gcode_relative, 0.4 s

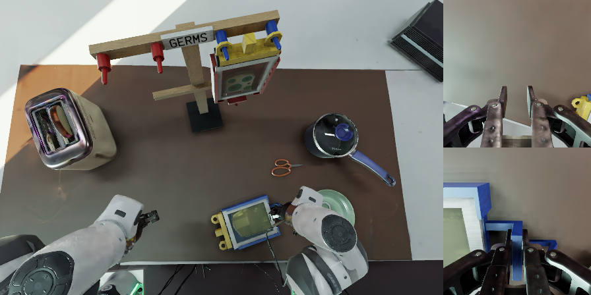R 347 -233 23, -2 5 -100, 31 -95 -5, 12. L 340 225 162, 0 1 -100, 39 -92 0, 30. Camera 470 4 763, 15 -2 -99, 0 -100 2

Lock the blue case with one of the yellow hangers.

T1 G91 G1 X-0.9 Y-0.1 Z-0.2 A0.0 B0.0 C0.0 S26.2
T2 G91 G1 X-0.3 Y0.4 Z-0.3 A0.0 B0.0 C0.0 S29.7
